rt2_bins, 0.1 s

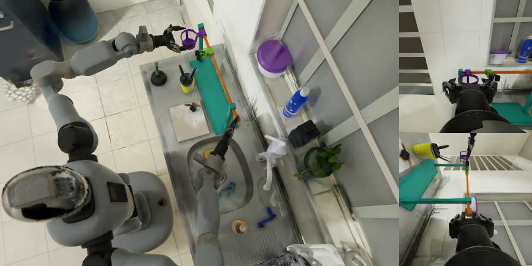R 612 170 312, 70 71 1, -1 0 100, 26. L 537 621 319, 97 2 -23, 3 -100 0, 101. Camera 347 -166 1444, 8 28 -96, 96 -29 0

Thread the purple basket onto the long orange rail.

0 128 128 128 128 128 128 255 122 127 130 128 128 128 0
